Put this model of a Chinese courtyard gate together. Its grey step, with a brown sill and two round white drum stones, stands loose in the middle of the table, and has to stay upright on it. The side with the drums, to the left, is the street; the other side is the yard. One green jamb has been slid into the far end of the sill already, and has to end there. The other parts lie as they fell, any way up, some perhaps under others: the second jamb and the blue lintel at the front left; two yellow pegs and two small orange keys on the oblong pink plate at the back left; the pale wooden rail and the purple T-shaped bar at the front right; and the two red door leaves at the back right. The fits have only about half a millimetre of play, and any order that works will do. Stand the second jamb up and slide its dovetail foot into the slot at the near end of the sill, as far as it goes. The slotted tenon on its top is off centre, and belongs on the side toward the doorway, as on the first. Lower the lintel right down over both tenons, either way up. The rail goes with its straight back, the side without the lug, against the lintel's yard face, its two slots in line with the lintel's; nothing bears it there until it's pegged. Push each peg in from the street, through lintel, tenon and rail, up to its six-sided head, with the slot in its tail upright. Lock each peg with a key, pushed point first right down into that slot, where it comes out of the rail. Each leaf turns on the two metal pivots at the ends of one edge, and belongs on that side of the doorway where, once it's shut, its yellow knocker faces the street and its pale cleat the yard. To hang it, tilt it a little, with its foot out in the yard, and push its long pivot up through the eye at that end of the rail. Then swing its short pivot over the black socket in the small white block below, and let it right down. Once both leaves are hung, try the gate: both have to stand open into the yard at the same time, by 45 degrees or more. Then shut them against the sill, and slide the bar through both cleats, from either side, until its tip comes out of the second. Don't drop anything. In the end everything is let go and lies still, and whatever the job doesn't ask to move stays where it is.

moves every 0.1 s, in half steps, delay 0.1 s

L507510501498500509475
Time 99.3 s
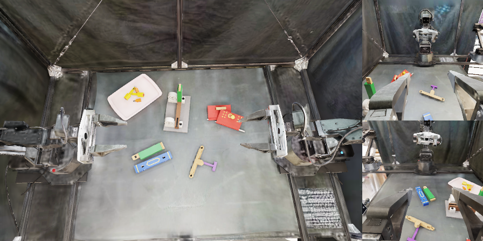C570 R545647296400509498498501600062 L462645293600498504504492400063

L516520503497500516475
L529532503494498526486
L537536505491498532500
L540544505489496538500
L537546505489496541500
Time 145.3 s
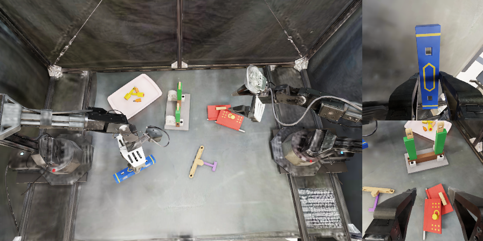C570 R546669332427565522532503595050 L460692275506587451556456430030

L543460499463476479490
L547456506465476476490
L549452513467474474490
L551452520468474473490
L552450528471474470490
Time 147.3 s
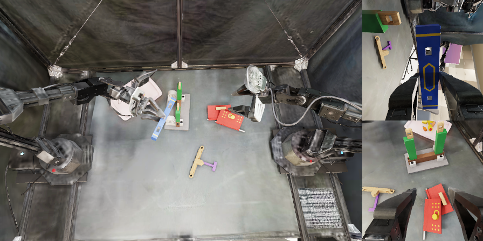C570 R546669332427565522532503595050 L487661315591517463518402500030

L526478572500476479490
L527480570500476479490
L536486572501476480490
L543492576503476481490
L546496573504478483490
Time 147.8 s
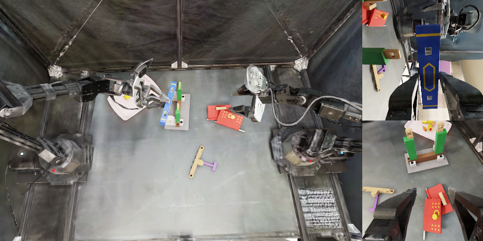C570 R546669332427565522532503595050 L492661328597508478508400502030

L534492553503484487490
L528498542503488490490
L524504534503490490490
L522504529503492490490
L520502522505494491490
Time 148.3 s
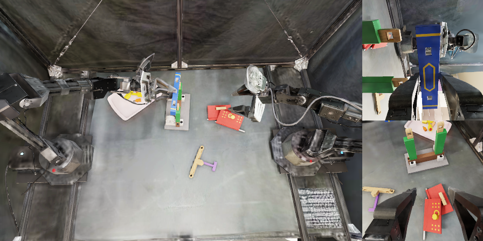C570 R546669332427565522532503595050 L497666337599504488504400503030

L517494517505494491490
L514490512504496493490
L512492508504498493490
L510494503505500494490
L510498501505500494490
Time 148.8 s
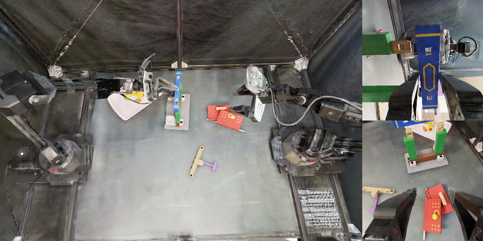C570 R546669332427565522532503595050 L498669340600503491503400503030

L510496501504500493490
L509494502504500493490
L508490499504502493490
L507484498505502494490
L507484498504502495490
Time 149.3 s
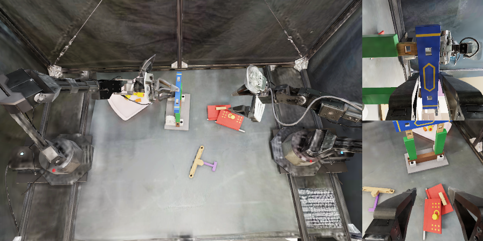C570 R546669332427565522532503595050 L499671340600502491502400503030

L508484496504502495490
L508484496504502495490
L506486500
L504490498
L504492498
L503494497
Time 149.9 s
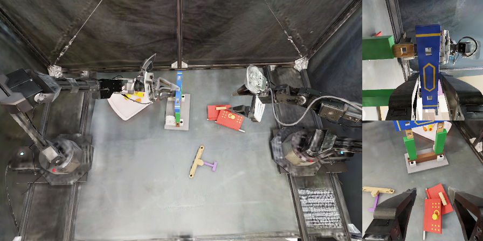C570 R546669332427565522532503595050 L499669340600501491501400501030

L501496498
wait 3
L499500502
L499502504
L499504504
L499508502500500497490
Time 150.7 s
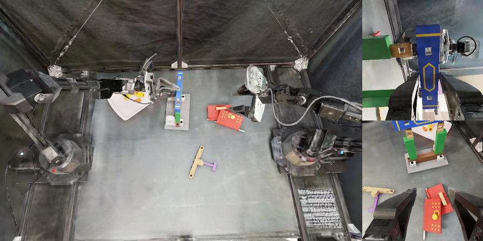C570 R546669332427565522532503595050 L500669340600500490500400501030

L497512503
L497516503
L497520503
L497522503
L497524503
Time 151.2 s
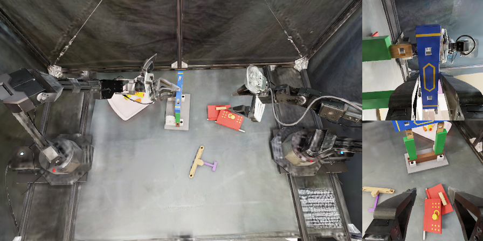C570 R546669332427565522532503595050 L500670340599498490498400500030

L499524502
L497526503
L496530502
L496524502
L496524502
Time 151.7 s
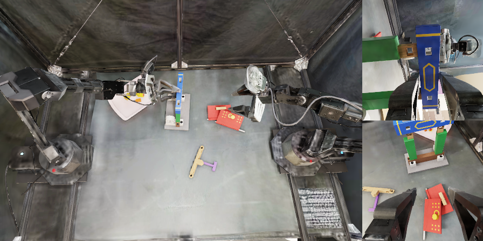C570 R546669332427565522532503595050 L500672340599498490498400500030

L496528502
L496526502
L496526502
L496528502
L496526502
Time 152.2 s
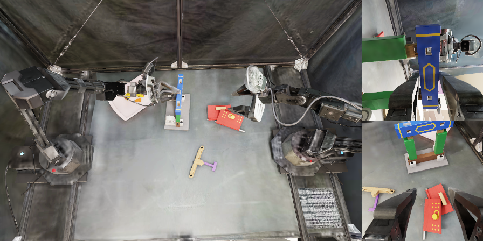C570 R546669332427565522532503595050 L500675340599497490497400500030

L496524502
L496528502
L496526502498498506490
L496526502498498506490
L496526502498498506490
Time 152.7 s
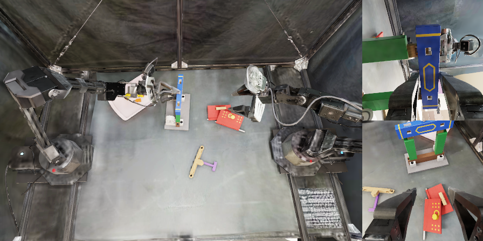C570 R546669332427565522532503595050 L500675340599496490496400500030

L496526502498498506490
L496526502498498506490
L496528502496498507490
L494526500498498506490
L496526502498498506490
L494526500498498506490
L500528500496498507490
L503528497496500507490
L503528497496500507490
L501530498496500507490
L501528498496500507490
L498528499496500507490
L498528499496500507490
L498528499496500507490
L498528499496500507490
L498528499496500507490
L498528499496500507490
L498528499496500507490
L498526499496500507507
L500524500496500507500
L500520500496500507500
L500516497496500507500
L498514499496500507500
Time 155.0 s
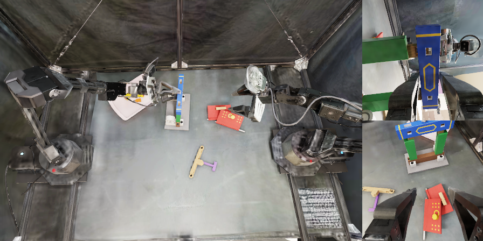C570 R546669332427565522532503595050 L501675340599496490496400500030

L498510499498500506500
L497508500
L497504500
L498498499
L498492499
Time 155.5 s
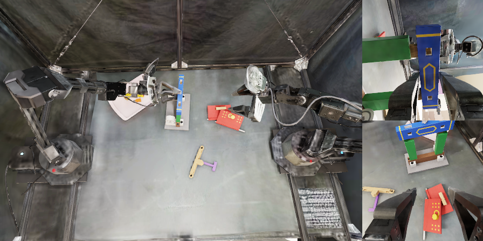C570 R546669332427565522532503595050 L501676340599499490499400501030

L500500500
L500500500
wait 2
L499504502
L499508502
L497514503500500497500
L497520503
L499518502
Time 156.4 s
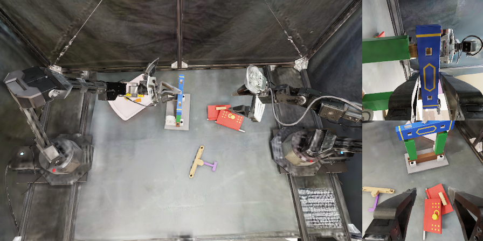C570 R546669332427565522532503595050 L501675340599496490497400501030

L497522503
L497526503497500503500
L497524503
L497526500
L497524500
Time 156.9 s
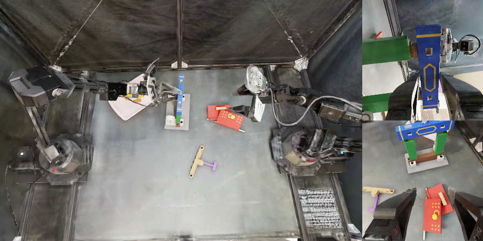C570 R546669332427565522532503595050 L501676340599494489494400501030

L497524500
L496524502
L497524500
L496522502
L497522500
L496522502
L497520500
L497520500
L497518500
L497516500497500503500
L499512502
L499510502499500502500
L499504502
L499502502500500500500
L499500502
L499496502498500499500
L499496502
L500494500
L499494502
L500494500
L499494502
L500494500
L499494502
L500496500
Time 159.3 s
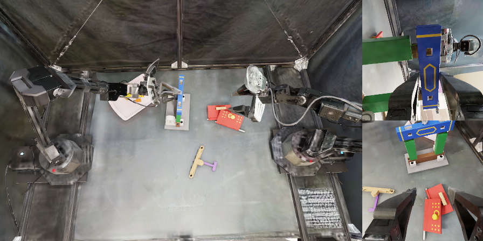C570 R546669332427565522532503595050 L501676340599494489494400502030

L499494502
L499496502
L500496500
L500496500
L500496500
L500496500
L499496502
L500496500
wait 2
L500500500
L500506500
L500510500500502497500
L500516500
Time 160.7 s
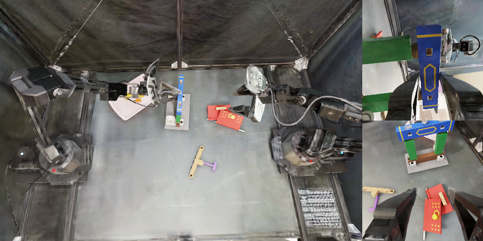C570 R546669332427565522532503595050 L501676340599494489494400502030

L500516500
L503522500
L502524501
L502524501
L502522501
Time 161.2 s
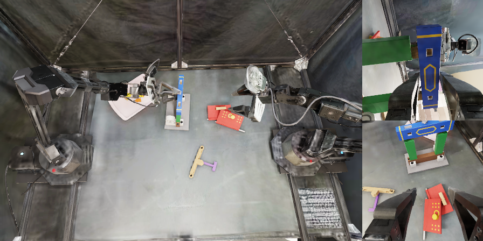C570 R546669332427565522532503595050 L501676340599491488491400502030

L501524498
L502524501
L502524501
L500522500
L500520500
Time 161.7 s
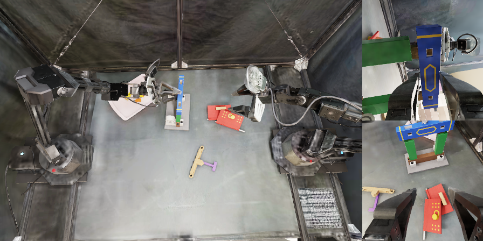C570 R546669332427565522532503595050 L501676340599490487490400502031

L500520500
L500520500
L500520500
L500518500
L498516499
L498512499497500503500
L500508500499500502500
L500504500
L500502500498500499500
L500500500
L500496500
L501494498500500497500
L503494497
L501494496
L501494498
L500494500
L500500500500500500500
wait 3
L499500502500500503500
L496500505499500507500
L495500503501500514500
L493498502501500517500
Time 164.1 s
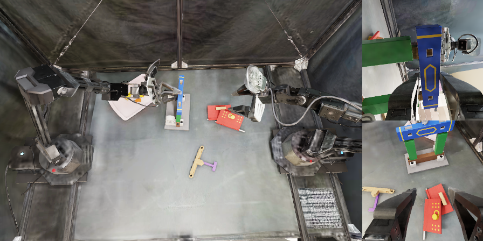C570 R546669332427565522532503595050 L501677340599494487494400502031

L490492502501500514500
L490490502501500511500
L490492502502500507500
L490490502
L492490504
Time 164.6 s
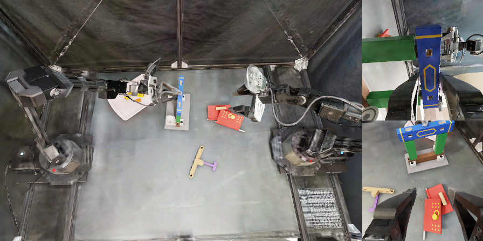C570 R546669332427565522532503595050 L501677340599501487502400501030

L492490504
L492490504
L495490503
L497492503
L497492503
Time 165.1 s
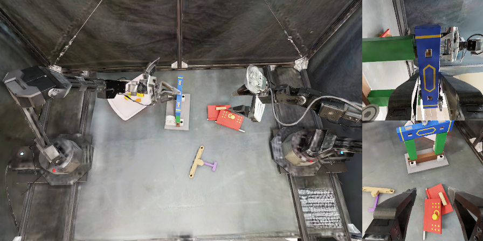C570 R546669332427565522532503595050 L500677341599502487502400501030

L499492502
L500496500
L500496500
L500496500
L502496501
hold
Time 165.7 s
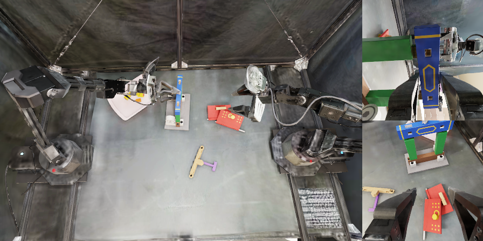C570 R546669332427565522532503595050 L500675341599501487501400500030

L501508498
L501510498
L501508498
L501510498
L501512498
L500514500
L500516500
L501516498
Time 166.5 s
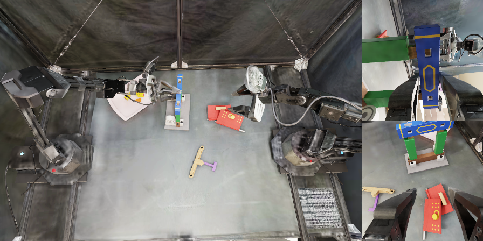C570 R546669332427565522532503595050 L500676341599501487501400500030

L502518494
L503518497
L501518496498500499500
L501518496
L502520494
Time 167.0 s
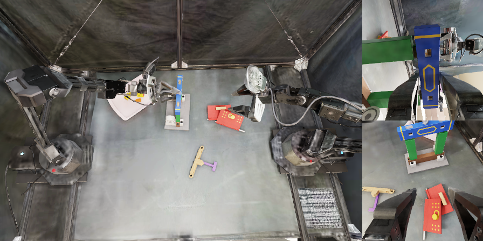C570 R546669332427565522532503595050 L500677341599499487499400499030

L502520494
L501522496
L500522494
L501520496
L500520494
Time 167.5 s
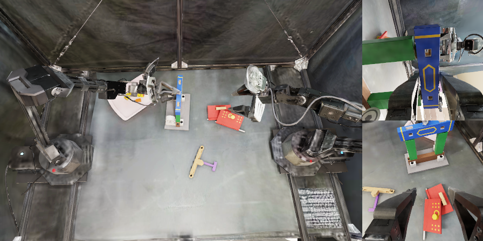C570 R546669332427565522532503595050 L500677341599498488498400499030

L500518494
L501518496
L500516494
L501512496
L500512497
L500512497
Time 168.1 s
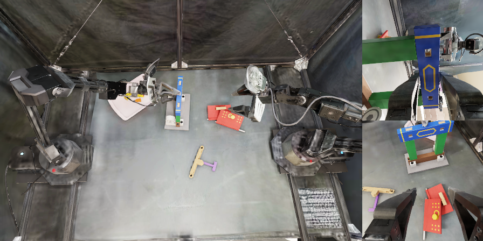C570 R546669332427565522532503595050 L500678340599499487499400500030

L498510499
L498510499
L498510499499500502514
L498510499500500503514
L498508499499500502509
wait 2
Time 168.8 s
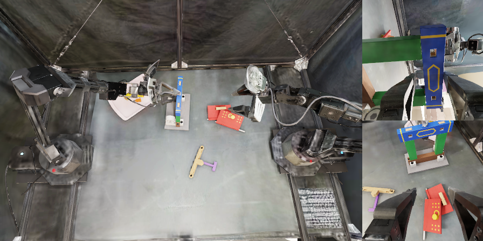C570 R546669332427565522532503595050 L500680340599500487500400500044

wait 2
R480498486498496506494 L487498502
R462498470494492510494 L478496505
R444498455493490515500 L463494500502502501500
R437500447490492515500 L452488491500504503500
R437500447490492515500 L451486490500504503500
R440502447490494515500 L450480473502510507500
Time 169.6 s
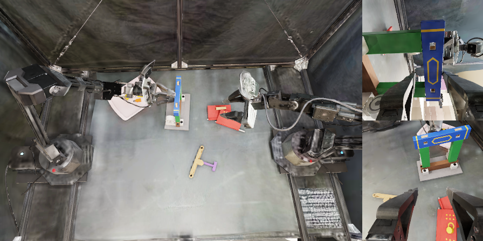C570 R534669321420559513524512596045 L492680338599502484503400501044

R442502445490498515500 L449474454501514511500
R441502442488498514500 L449470446501516511500
R447512439489500509500 L450478442503516515500
R454520440491502508500 L448486440503516518500
R458522438492504506500 L450488439503516521500
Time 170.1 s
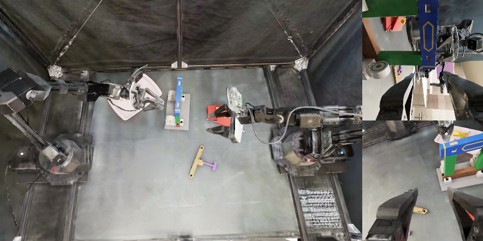C570 R523673310416554508522521595045 L482677327596513473513401501044

R469530437494506500500 L454502446503516521506
R476538438497508497500 L459512455505514522506
R484546439495512493500 L463520460506512524500
R497550442499512489500 L468526470506512524500
R508552447503512487500 L473532477508512525500
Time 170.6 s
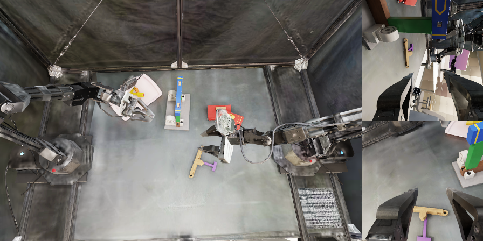C570 R519683296419557511528522593045 L473680317588530463531405495050

R514556449504510485500 L474534478508512525500
R522554453510510485500 L474536481509512526500
R531554458513508482500 L473538485511512527500
R534550460511508483500 L475536486511510525500
R534542469513508485500 L468540491515510529500
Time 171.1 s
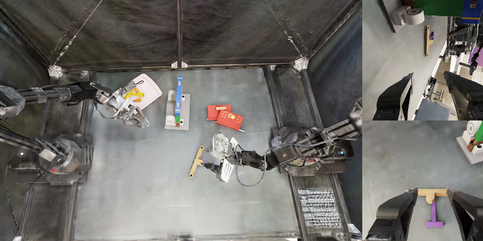C570 R524697285429567521538511592045 L466689314577549459549414487050

R536538473513506485500 L461544496518512534500
R523520483509502492500 L455548504523512535500
R509506492 L454546511526510535500
L454540524530508533500
R499494502 L454538529531508532500
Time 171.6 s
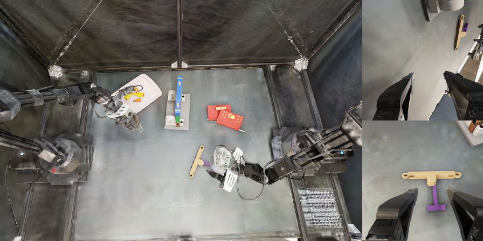C570 R529702282434570527541503591045 L456699314557573463568433471050

R499496502 L456532539535506530500
R497494500 L460526547536506528500
R499496502 L463518556539506525500
R499496502 L467514561540504524500
R500496500 L475504570544504519500
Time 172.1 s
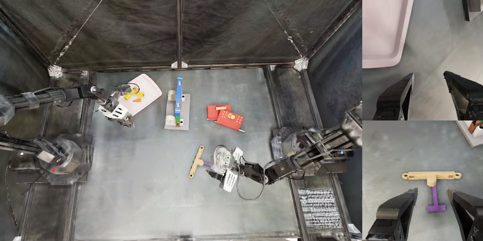C570 R529702282434570527540503592045 L445706322536591481579459455050

R499496502 L478496576545504515500
L487486581548506512500
L491480579545504509500
L502480559533504504500
L507476551528504501500
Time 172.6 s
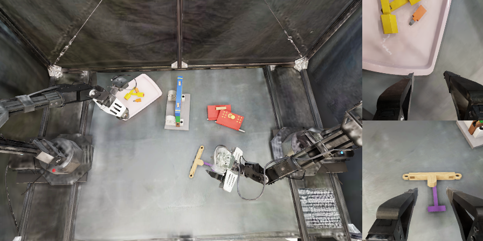C570 R529701282433569527540503592045 L440706335525597507581483444050

L510474547527504499500
L514472546525502498500
L515476541523502498500
L516478534518502497500
L517478530517502496500
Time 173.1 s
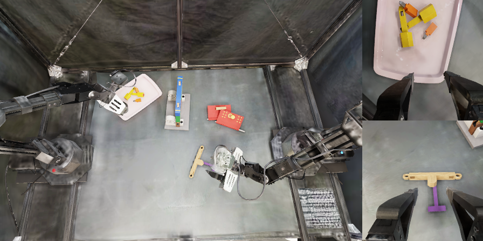C570 R529701282433569527540503592045 L439704341523595520580493440050

L518476528515502494500
L518476528516502493500
L518476528515502494500
L518478526514500496500
L516482519510500495500
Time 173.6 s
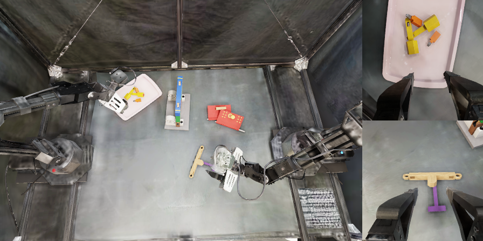C570 R529701282433569527540503592045 L439703344523594526579497439050

L517482514508500494500
L517482514505500494500
L515486513505500494500
L515486513505500494500
L513488509504500495500
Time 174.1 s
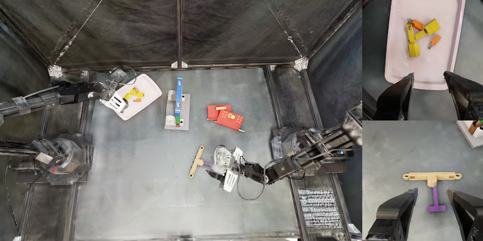C570 R529701282433569527540503592045 L440702345525593528579497438050

L508492506
L506494502
hold
hold
hold
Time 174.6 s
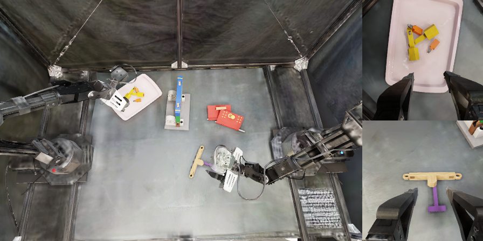C570 R529701282433569527540503592045 L441701346526592529578497438050

hold
R493512505
R484524510500502500500
R478536513
R476538513
R474532506
R477520502
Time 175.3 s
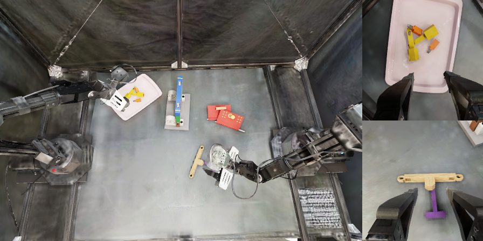C570 R526708285434570528542503591045 L441701346526592529578497438050

R480518502
R480514502
R482514503
R482512503
R484508500
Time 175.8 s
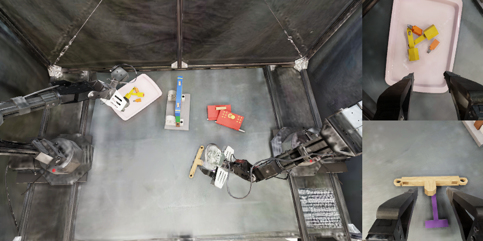C570 R523711285434570527541503591045 L441701346526592529578497438050

R483508501
R483510501
R484506500
R490502499
R491498498
